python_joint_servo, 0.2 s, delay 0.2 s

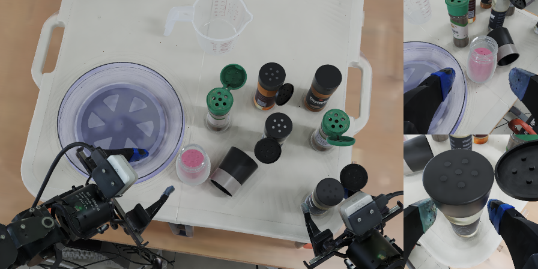R joints -1 45 -40 56 23 23 36, 250 -196 57, 68 58 -44, 64 -77 -1, 52. L joints -2 -44 57 87 -30 2 -14, 239 52 104, 64 -65 -41, -71 -71 0, 59. Camera 58 -42 911, 29 5 -96, 16 -99 0
right.servo_j([-0.017, 0.786, -0.701, 0.971, 0.400, 0.404, 0.625])
right.gripper.move(0.052)
left.servo_j([-0.030, -0.765, 0.999, 1.523, -0.532, 0.042, -0.251])
left.gripper.move(0.059)

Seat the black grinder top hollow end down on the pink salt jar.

right.servo_j([-0.164, 0.918, -0.669, 1.070, 0.449, 0.386, 0.707])
right.gripper.move(0.053)
left.gripper.move(0.060)
